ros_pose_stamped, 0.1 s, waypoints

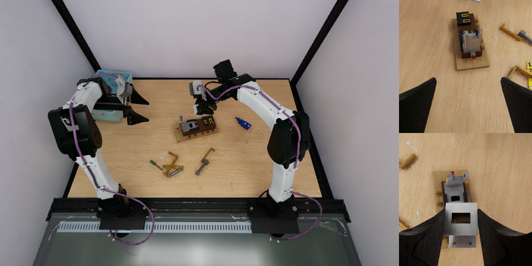R 379 5 202, 0 83 -56, 97 15 21, 42. L 374 226 193, 13 -96 -24, -99 -14 2, 89. Camera -119 -3 849, 50 0 -86, 0 -100 0
right_pose: {position: {x: 0.3793, y: 0.0047, z: 0.2018}, orientation: {x: -0.536, y: -0.702, z: -0.370, w: 0.286}}
right_gripper: {position: 0.0419}
left_pose: {position: {x: 0.3741, y: 0.2255, z: 0.1935}, orientation: {x: 0.600, y: -0.512, z: 0.459, w: 0.409}}
left_gripper: {position: 0.0892}

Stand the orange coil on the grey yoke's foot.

right_pose: {position: {x: 0.3934, y: 0.0324, z: 0.1657}, orientation: {x: -0.493, y: -0.634, z: -0.362, w: 0.474}}
right_gripper: {position: 0.0277}
left_pose: {position: {x: 0.3739, y: 0.2254, z: 0.1935}, orientation: {x: 0.597, y: -0.514, z: 0.462, w: 0.406}}
